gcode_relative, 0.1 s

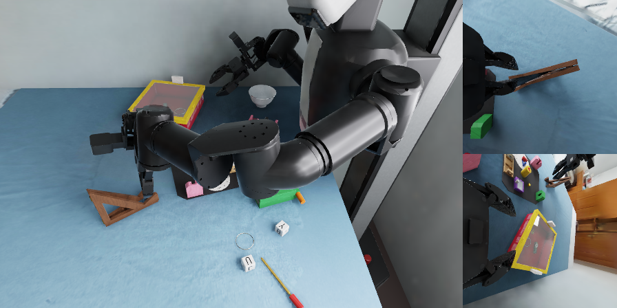R 384 -328 114, 80 23 -56, 30 -95 3, 92. L 560 162 68, 21 7 -98, 36 -93 1, 24. Camera 315 703 724, -1 -73 -68, -100 1 0

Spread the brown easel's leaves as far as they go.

T2 G91 G1 X0.4 Y0.2 Z-0.5 A0.1 B-0.1 C0.6 S22.4
